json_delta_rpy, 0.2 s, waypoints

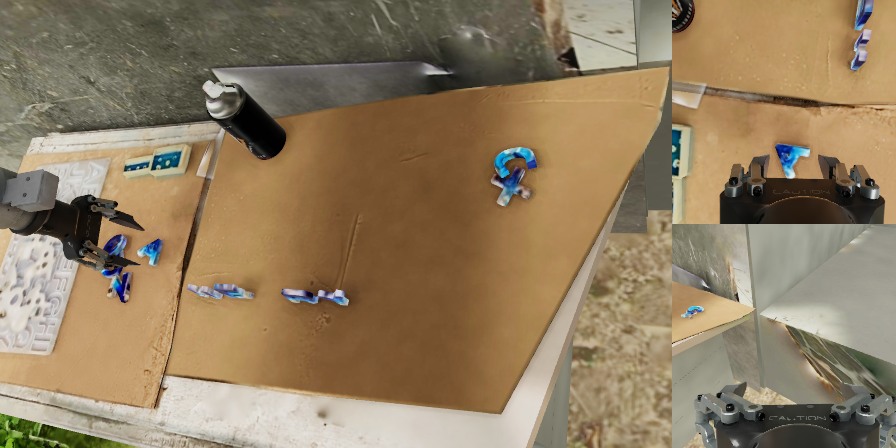R 296 -557 223, 70 41 -58, 51 -86 1, 101. L 398 515 50, 9 -5 -99, -99 -14 -9, 56. Camera 175 -202 704, 33 47 -82, 18 -88 -44

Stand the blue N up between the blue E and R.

{"left": {"position": {"x": -18.8, "y": 2.4, "z": -1.8}, "rotation": {"roll": -4.3, "pitch": -3.8, "yaw": 8.3}}}
